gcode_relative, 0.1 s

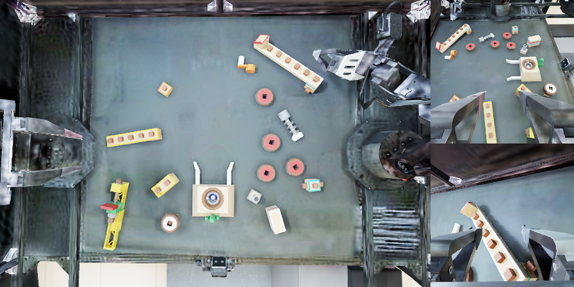R 255 -274 105, 62 47 -63, 16 -86 -49, 51. L 0 251 306, -2 -78 -62, -100 2 0, 43. Camera -1 1 700, 4 2 -100, 1 -100 -2

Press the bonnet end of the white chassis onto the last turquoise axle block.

T1 G91 G1 X5.7 Y3.9 Z2.6 A3.0 B3.7 C-4.8 S51.3
T2 G91 G1 X0.0 Y0.0 Z0.0 A0.0 B0.0 C0.0 S43.5
